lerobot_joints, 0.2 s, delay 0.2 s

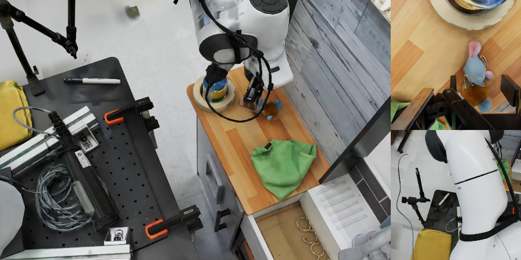R joints 35 60 -21 -98 41 156 32, 629 142 63, 8 0 -100, 70 72 6, 60. Camera 297 -308 923, 16 43 -89, 94 -34 0
{"j1.pos": 35.2, "j2.pos": 60.3, "j3.pos": -21.0, "j4.pos": -97.9, "j5.pos": 40.9, "j6.pos": 155.6, "j7.pos": 31.8, "grip.pos": 67}

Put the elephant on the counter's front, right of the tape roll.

{"j1.pos": 33.2, "j2.pos": 67.4, "j3.pos": -18.9, "j4.pos": -91.7, "j5.pos": 41.6, "j6.pos": 157.2, "j7.pos": 31.9, "grip.pos": 68}
